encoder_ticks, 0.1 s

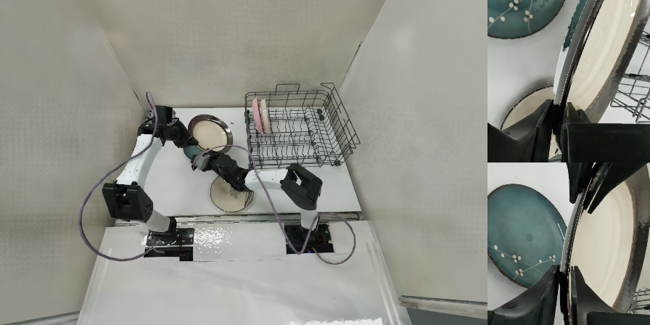R joints 61 108 65 36 17 -47, 328 140 195, 71 69 -12, 52 -41 75, 9. L joints -7 87 83 -49 16 -42, 363 195 224, 54 -34 -77, 33 -75 57, 9. Camera -182 2 952, 51 -3 -86, -3 -100 2
2746,3281,2791,2459,2245,1514,9,1971,3038,2993,1490,2229,1571,9

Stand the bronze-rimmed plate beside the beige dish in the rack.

2746,3279,2790,2451,2245,1513,0,1972,3038,2994,1493,2236,1567,33
